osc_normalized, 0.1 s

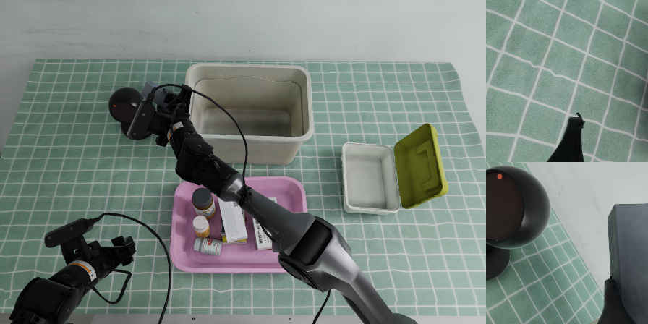R 495 176 226, 86 39 -33, 50 -48 72, 33. L 183 264 135, 56 -8 -83, 29 -91 29, 60. Camera 5 -3 862, 46 0 -89, 0 -100 0

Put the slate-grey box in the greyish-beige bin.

[0.038, -0.079, -0.007, 0.040, 0.079, -0.048, 0.46, 0.028, -0.084, 0.009, 0.032, 0.012, -0.082, -0.20]
